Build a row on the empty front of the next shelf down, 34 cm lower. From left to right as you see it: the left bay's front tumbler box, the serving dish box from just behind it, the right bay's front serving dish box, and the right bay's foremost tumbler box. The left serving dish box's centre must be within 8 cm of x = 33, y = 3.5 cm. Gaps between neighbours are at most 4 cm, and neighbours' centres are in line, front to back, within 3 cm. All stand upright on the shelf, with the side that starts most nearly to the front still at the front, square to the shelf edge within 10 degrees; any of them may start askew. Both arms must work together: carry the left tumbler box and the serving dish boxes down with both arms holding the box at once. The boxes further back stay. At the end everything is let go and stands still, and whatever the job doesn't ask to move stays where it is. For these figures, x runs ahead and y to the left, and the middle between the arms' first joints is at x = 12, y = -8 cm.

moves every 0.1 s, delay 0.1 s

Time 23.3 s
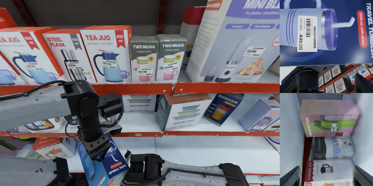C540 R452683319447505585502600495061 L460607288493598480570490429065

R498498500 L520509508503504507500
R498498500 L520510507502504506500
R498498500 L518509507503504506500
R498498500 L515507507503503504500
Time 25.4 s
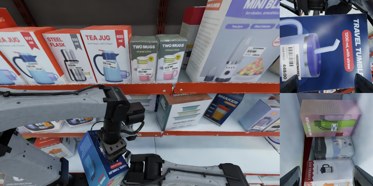C540 R452683319447505585502600495061 L470612288480596479562496421065

R498498500 L505504506504500501500
R499498500 L505504506503500502500
R499498500 L505504506503500502500
R499498500 L505504506503500502500
R499498501 L504504503502500506500
R499498501 L502505500501500510500
R498498500 L500505497500500513500
R499498500 L498504496499499515500
R499498501 L497506497501499509500
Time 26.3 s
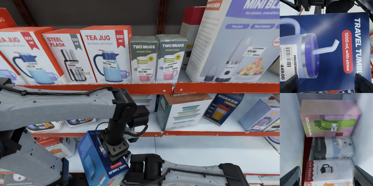C540 R452683319447505585502600495061 L470613287472593478561500421065

R499498500 L495510498504499502500
R498498500 L493510498504499500500
R499498501 L490510496503500501500
R499498501 L491508497
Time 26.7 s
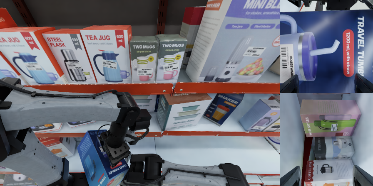C540 R452683319447505585502600495061 L469615286469592477562502421065

R498498500 L492508497
R499498500 L492507495500499502500
R499498501 L492507492498499503500
R499498501 L490507491497499505500
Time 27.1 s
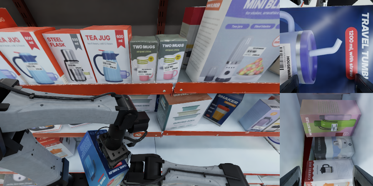C540 R452683319447505585502600495061 L468616285468592477561502421065

R499498500 L487507490497499507500
R499498500 L489507491497499506500
R499498500 L487507490496499508500
R499498501 L484508488495499509500
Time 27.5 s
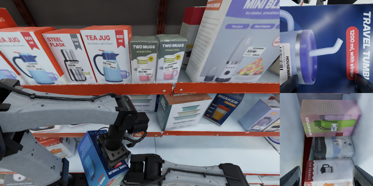C540 R452683319447505585502600495061 L467616285468592477561502421065

R499498501 L482508487494499510500
R499498500 L486507489495499509500
R499498500 L489506491496499507500
R498498500 L490506492497499507500
R499498500 L490506492497499507500
R499498501 L489506492497499507500
R499498501 L489506492497499507500
R498498500 L489506492497499507500
R499498500 L490506492497499507500
R499498500 L489506492497499507500
R499498501 L490506492497499506500
R499498500 L490506492497499506500
R499498500 L490506492497499506500
R499498500 L490506492497499506500
R499498500 L490506492497499507500
R499498500 L490506492497499506500
R499498501 L490506492497499506500
L487506491496499508500
L485506489495499509500
L484506488495499510500
L482506488495499510500
R503503500499500499500 L485506489495499509500
R506506499499500497500 L488506491496499507500
R509510499499500496500 L488506491496499507500
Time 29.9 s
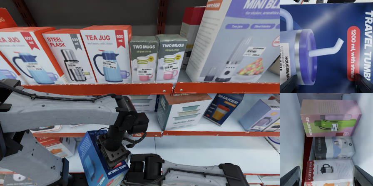C540 R453683319447505585502600495061 L467617284467591476561502421065

R510511499499500496500 L488506491496499508500
R510511499499500496500 L488506491496499508500
R508509499499500497500 L488506491496499508500
R507508499499500497500 L488506491496499508500
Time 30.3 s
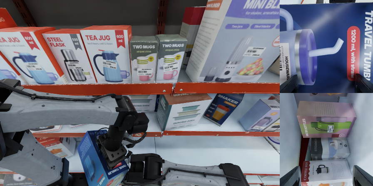C540 R455685318447508585506600494061 L467617284467591476561502421065

R507508499 L488506491496499508500
R508509499499500497500 L488506491496499508500
R508510499499500497500 L488506491496499508500
R507509499 L488506491496499508500
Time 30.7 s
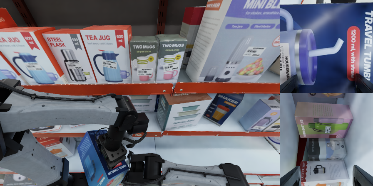C540 R457686318447510584509599494061 L467617284467591476561502421065

R505507500 L488506491496499508500
R504506500 L488506491496499508500
R504506500 L488506491496499508500
R504506500 L488506491496499508500
R504506500 L488506491496499508500
R503506500 L488506491496499508500
R503506500 L488506491496499508500
R503505500 L488506491496499508500
R503505500 L488506491496499508500
R503505500 L488506491496499508500
R503505500 L488506491496499508500
R503505500 L488506491496499508500
R503505500 L488506491496499508500
R502505500 L488506491496499508500
R502505500 L488506491496499508500
R502505500 L488506491496499508500
R502504500 L488506491496499508500
R502505500 L488506491496499508500
R507504496499499498500 L488506491496499508500
R511503491498498496500 L488506491496499508500
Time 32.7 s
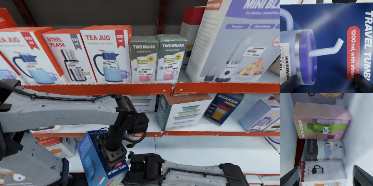C540 R458687318448511584510599494061 L467617284467591476561502421065

R513501486497497495500 L488506491496499508500
R508493483496496497500 L488506491496499508500
R503486479495494500500 L488506491496499508500
R502485476495493500500 L488506491496499508500
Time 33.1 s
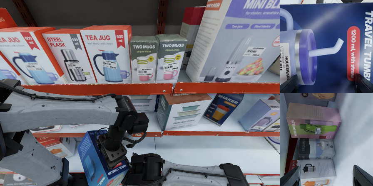C540 R465689314447518583519598491061 L467617284467591476561502421065

R505489476495492499500 L488506491496499508500
R509492477495493497500 L488506491496499508500
R513492476495492495494 L488506491496499508500
R515491475495492494494 L488506491496499508500
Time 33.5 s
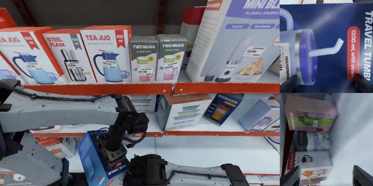C540 R469686307443524578525596488059 L467617284467591476561502421065

R517487471497489491488 L488506491496499508500
R519485469498486489491 L488506491496499508500
R519482471499483487484 L488506491496499508500
R516480473500481486488 L488506491496499508500
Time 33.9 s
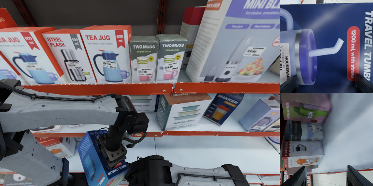C540 R476682299438534571537592488043 L467617284467591476561502421065

R511476481501480487482 L488506491496499508500
R507475487503480488488 L488506491496499508500
R503476491504478489482 L488506491496499508500
R500476493505476489487 L488506491496499508500
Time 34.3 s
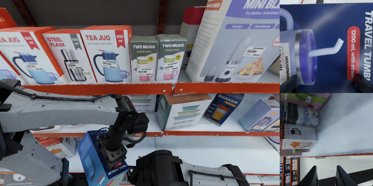C540 R481673293431543558550587496020 L467617284467591476561502421065

R498475495507475490483 L488506491496499508500
R496475495508473492489 L488506491496499508500
R496478495508472493500 L488506491496499508500
R496479495509471494500 L488506491496499508500
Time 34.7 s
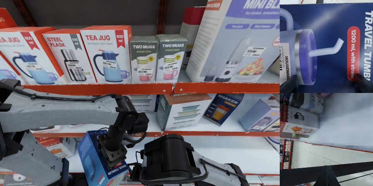C540 R482664293423546545556582512000 L467617284467591476561502421065

R494478494509471496500 L488506491496499508500
R493477493509470499500 L488506491496499508500
R492477494509470502500 L488506491496499508500
R491477495509470504500 L488506491496499508500
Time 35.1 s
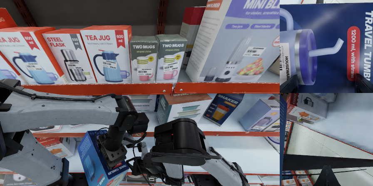C540 R481656295415545529552579531000 L467617284467591476561502421065

R489476494509470506500 L488506491496499508500
R486474494509470508500 L488506491496499508500
R486476493508470510500 L488506491496499508500
R486478493507471511500 L488506491496499508500
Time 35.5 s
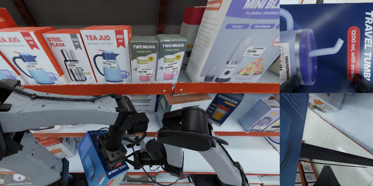C540 R479650297409539510539579548000 L467617284467591476561502421065

R488485491506471511500 L487506491496499508500
R489489490505471512500 L488506491496499508500
R488493490504473512500 L488506491496499508500
R490499489502475511500 L488506491496499508500
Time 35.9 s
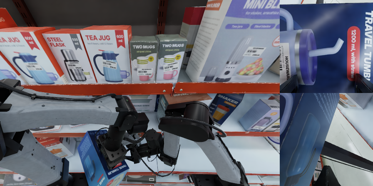C540 R474643298404527490516579559000 L467617284467591476561502421065

R493503488500480509500 L488506491496499508500
R495505490498484507500 L488506491496499508500
R490502494498490503500 L488506491496499508500
R485498499498495501500 L488506491496499508500
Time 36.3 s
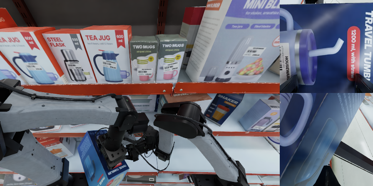C540 R471641296405517473497579562000 L467617284467591476561502421065

R485496501 L488506491496499508500
R487496502 L487506491496499508500
R486496502 L488506491496499508500
R486495501 L488506491496499508500
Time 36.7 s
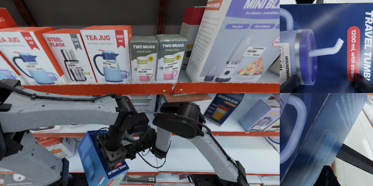C540 R467641297406517472496579561000 L467617284467591476561502421065

R487494501 L488506491496499508500
R490493498501498502500 L488506491496499508500
R492490497502497504500 L488506491496499508500
R493488495503496505500 L488506491496499508500
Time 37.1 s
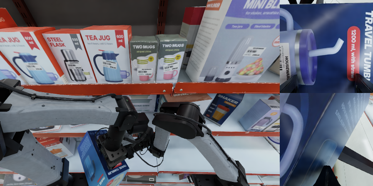C540 R465641298406517471496579561000 L467617284467591476561502421065

R493486494503495506500 L488506491496499508500
R494488495502496505500 L488506491496499508500
R496492496502497504500 L488506491496499508500
R496492496502497503500 L488506491496499508500
R496493496502497503500 L488506491496499508500
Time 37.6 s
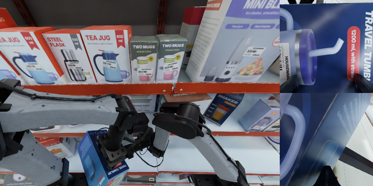C540 R465641298406517471495579561000 L467617284467591476561502421065

R495492496502497503500 L488506491496499508500
R496492496502497503500 L488506491496499508500
R496493496502497503500 L488506491496499508500
R496492496502497503500 L488506491496499508500
R496492496502497503500 L488506491496499508500
R496492496502497503500 L488506491496499508500
R496493496502497503500 L488506491496499508500
R496492496502497503500 L488506491496499508500
R496493496502497503500 L488506491496499508500
R496493496502497503500 L488506491496499508500
R496493496502497503500 L488506491496499508500
R496493496502497503500 L488506491496499508500
R493490494502496504500 L488506491496499508500
R491487492503495505500 L488506491496499508500
R490486491503495506500 L488506491496499508500
R489484489503495506500 L488506491496499507500
R492488491502496505500 L488506491496500507500
R494491494502496504500 L488506491496500507500
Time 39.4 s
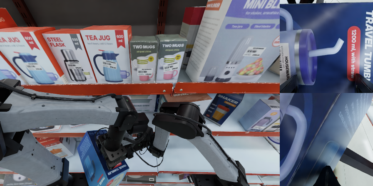C540 R465640298406516470495579561000 L467617284466591476562502421065

R494491494502496504500 L492503494499500504500
R494491493502496504500 L495499496502501501500
R494491493502496504500 L498495498504501497500
R494491493502496504500 L501491500506501494500
R494491493502496503500 L496490502507500493500
R494492493501496503500 L491491505508499492500
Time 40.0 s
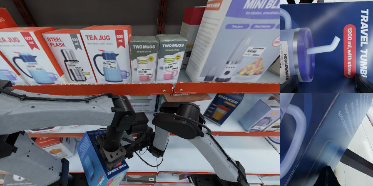C540 R465640298406516471494579562000 L467615284470593479561502421065

R495492492501496503500 L484489504509500492506
R495492492501496503500 L480487504510501492506
R495492492501496503500 L479487504511500492505
R495493492501496503500 L477488503511499492500
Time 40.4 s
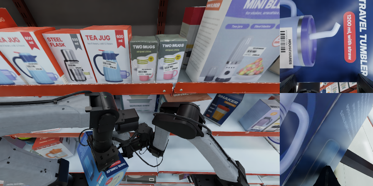C540 R465640298406516471494578562000 L463610283480597486561501421071

R495493492501496503500 L480493503511499491500
R495492492501496503500 L483498504512499489500
R495493492501496503500 L483506505512500489506
R496493492501496503500 L483511506512500490506
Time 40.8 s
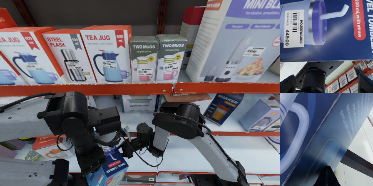C540 R465640298406516471494578562000 L456608282492600495561501420074

R496493492501496503500 L482516507512500491505
R496493492501496503500 L483519508511500491500
R496493492501496503500 L488514508509500494500
R496493492501496503500 L491512508508501495500
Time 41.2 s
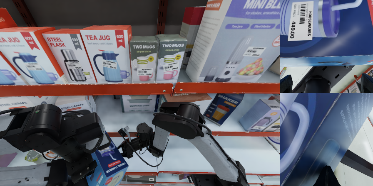C540 R464639298406516471494578562000 L450612282505600504561500421080

R496494492501496502500 L493511509508501495500
R497496493500497501500 L491512508508500496500
R499497493 L495508507507501497500
R500498494 L496507507506500498500
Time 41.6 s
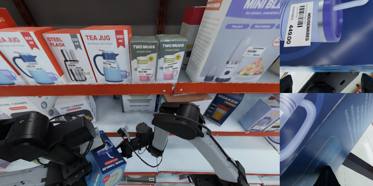C540 R463638298406514470492577563000 L448616283511599510561501421080

R500498494 L497507508506500497500
R500498495 L496508508507500496500
R500498495 L497507507506500497500
R500498495 L500505504505500497500
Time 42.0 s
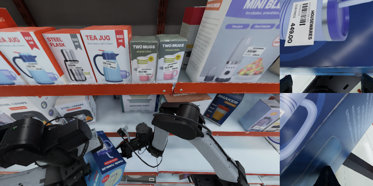C540 R463638297406514470492577563000 L446618284515598513561501421080

R500498495 L503505502504499497500
R500498495 L503503503504499497500
R500498495 L503502504504498498500
R500498495 L502501505504498499500
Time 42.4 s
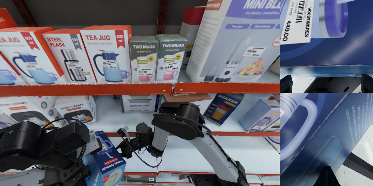C540 R463638297406514470492577563000 L446619283517598514561501420080

R500498496 L502501505503498499500
R500498496 L502501506503497499500
R500498496 L502501506503498499500
R500498496 L502501505503498499500
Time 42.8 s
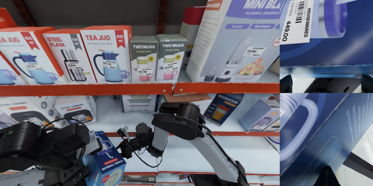C540 R463638297406514470492578562000 L446619283517597514561501421080

R501498497 L502501505503498499500
R501498497 L502501505503498499500
R501498497 L502501506503498499500
R501498497 L502501506503498499500
R501498497 L502501505503498499500
R501498497 L502501505503499499500
R501499497 L502501505503498499500
R501499497 L502501506503498499500
R501499498 L502501506503498499500
R501499498 L502501505503499499500
R501499498 L502502505503499499500
R500499498 L499499501497500501500
R501499498 L496497497493500503500
R501499498 L497496496493502503500
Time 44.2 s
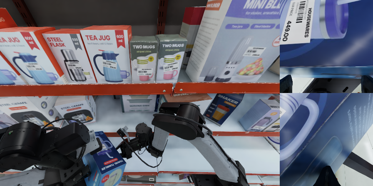C540 R463638297406514469491578562000 L446620283516598512562500422080

L501495499492502500500
R501502499 L504494502491500497500
R501503500 L504496502491499496500
R501503500 L504498502492500494500
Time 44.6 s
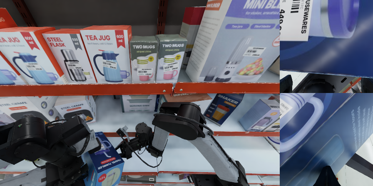C540 R463637296406514468490577562000 L443620281512599502566493425080

R501503501 L504498502495500494500
R501503501 L506498504497501492500
R501503501 L507499506498500491500
R501503502 L507499507500500491500
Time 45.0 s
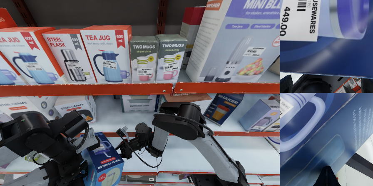C540 R463637296406514467490578562000 L443620282517599495568485428080

R501503502 L506499506503500492500
R500503502 L506500505503501494500
R500503503 L505500505503501496500
R500503503 L505501504502500497500
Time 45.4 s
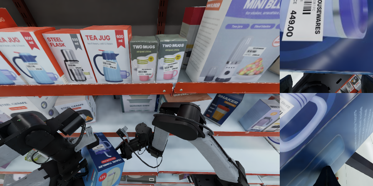C540 R463637296407514467489578562000 L444620282522598496567482428080

R500502503 L505501504502500497500
R501502503 L505501504502500497500
R501503503 L505501504502500497500
R501503504 L505501504502500497500
R500502504 L505501504502500497500
R500502504 L504500504
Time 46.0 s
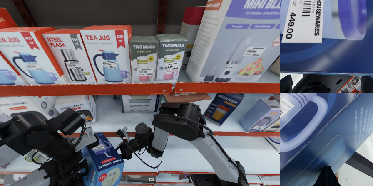C540 R463637295407514467489578562000 L444620282522597496567482428080

R500502504 L503500503
R500502504 L503500504
R500502504 L503500504
R500502504 L503500503
R500502504 L503500503
R500502504 L503500504
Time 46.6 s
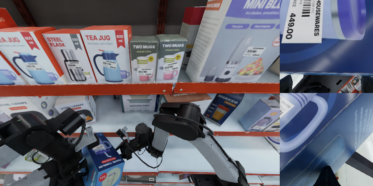C540 R463637295407514467489578562000 L444620283523597496567481428080

R500502503 L503500503
R500502503 L503500503
R500502503 L503500503
R495486495500497505500 L507499506501502496500
R491471488500492509500 L510497509501505494500
R488459482503489513500 L515495513502505492500
R486447478507486518500 L520493516505505489500
R489442477510485520500 L523490516506506487500
